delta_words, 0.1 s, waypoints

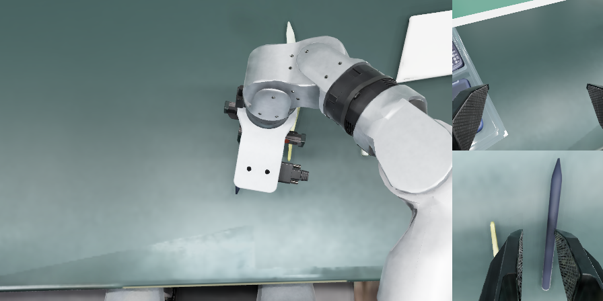R 62 668 97, -2 96 -27, -99 3 17, 24. L -285 527 12, 29 59 76, 94 -2 -35, 82. Camera 707, 3 99 14, 100 -3 0

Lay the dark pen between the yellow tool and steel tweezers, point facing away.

R left 16 up 4 near 3 tipnear 4 cw 2 tipleft 2 close 1 L right 0 tipaway 0
